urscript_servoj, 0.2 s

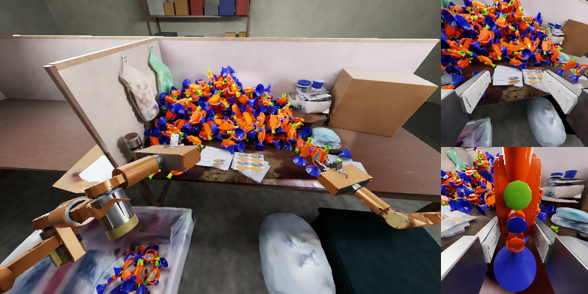R joints 27 25 -38 -96 124 -60 -33, 865 -451 110, 95 28 -10, 29 -96 5, 29. L joints -10 72 -33 -118 -1 93 -70, 791 105 264, 84 -35 -40, -29 -93 21, 59. Base. Camera 401 -1 601, 76 0 -65, 0 -100 0
servoj([0.4748, 0.4332, -0.6567, -1.6741, 2.1610, -1.0543, -0.5824]) # right
rq_move(166) # right
servoj([-0.1812, 1.2638, -0.5732, -2.0600, -0.0110, 1.6195, -1.2179]) # left
rq_move(76) # left
set_base([0.000, 0.000, 0.0000])

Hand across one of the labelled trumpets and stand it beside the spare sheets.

servoj([0.4485, 0.3744, -0.6830, -1.7049, 2.2437, -1.1258, -0.5600]) # right
rq_move(255) # right
rq_move(77) # left
set_base([0.000, 0.000, -0.0010])
